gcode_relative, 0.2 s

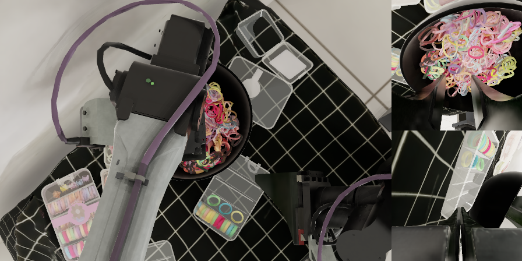R 109 -38 16, 57 58 -58, 38 45 81, 0. L 233 -3 67, 7 4 -100, 77 -64 3, 35. Camera 138 68 792, 13 -11 -99, -68 -73 -1

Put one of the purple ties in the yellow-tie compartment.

T2 G91 G1 X-0.2 Y0.9 Z-3.2 A0.3 B0.4 C0.0 S34.8
